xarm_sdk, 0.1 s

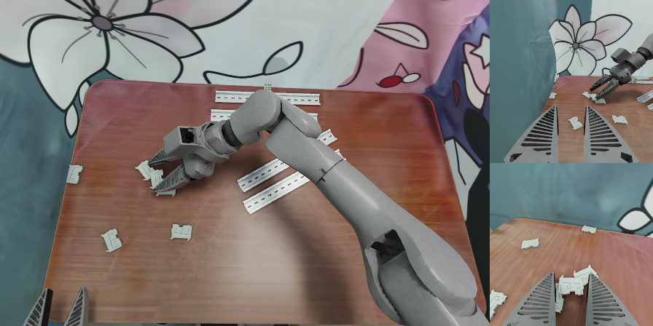R 542 112 36, -9 76 -65, 99 12 0, 59. L 300 246 156, 93 -8 -36, -8 -100 0, 50. Camera 325 -40 724, 31 -9 -95, -12 -99 5
right.set_servo_cartesian([541.7, 112.3, 36.5, -180.0, -49.7, 96.6])
right.set_gripper_position(421)
left.set_servo_cartesian([300.5, 245.7, 155.9, -180.0, -69.2, -4.9])
left.set_gripper_position(354)

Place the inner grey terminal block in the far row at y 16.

right.set_servo_cartesian([540.7, 113.4, 25.7, -180.1, -49.7, 97.0])
right.set_gripper_position(433)
left.set_servo_cartesian([300.6, 245.7, 156.2, -180.0, -69.1, -4.8])
left.set_gripper_position(363)
